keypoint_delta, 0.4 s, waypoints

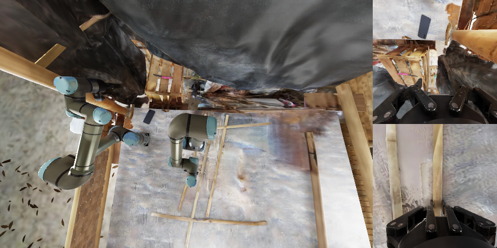R 14 1084 -282, 0 100 0, -96 0 27, 25. L -540 683 387, 3 88 48, -100 0 5, 88. Camera 1103, -3 99 15, 100 3 0

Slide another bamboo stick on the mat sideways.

R500480495476500507524500493
